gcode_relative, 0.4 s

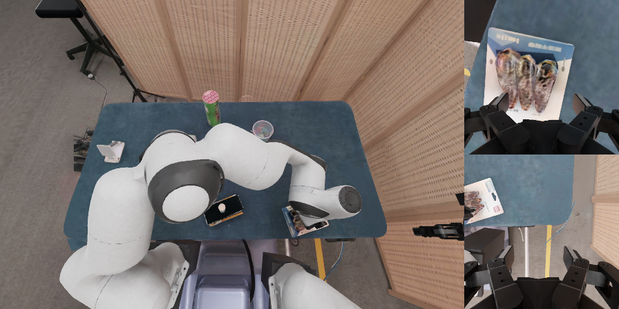R 229 -535 304, 0 0 -100, 14 -99 0, 64. L 275 -285 40, 2 1 -100, 83 55 2, 85. Camera 149 0 854, 38 6 -92, 15 -99 -1

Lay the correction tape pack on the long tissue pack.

T1 G91 G1 X0.0 Y0.0 Z0.0 A0.0 B0.0 C0.0 S63.2
T2 G91 G1 X0.1 Y0.5 Z0.2 A0.3 B-0.1 C0.1 S85.0
